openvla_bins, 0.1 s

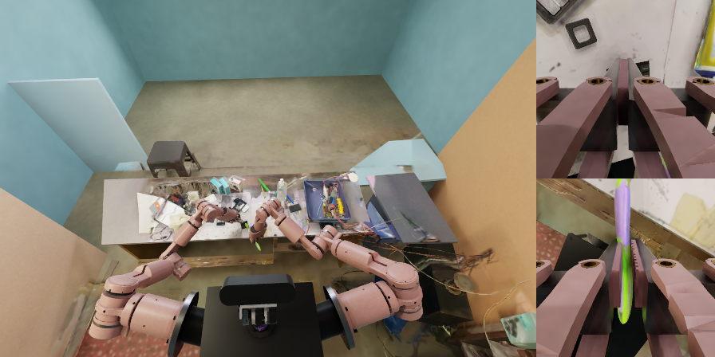R -68 334 1208, -12 56 82, 85 -36 38, 7. L -157 246 1295, 45 38 81, 87 -41 -28, 0. Camera 1187, -1 -62 -79

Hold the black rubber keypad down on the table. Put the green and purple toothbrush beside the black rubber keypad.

128 128 128 128 128 128 0 128 128 128 128 128 128 0
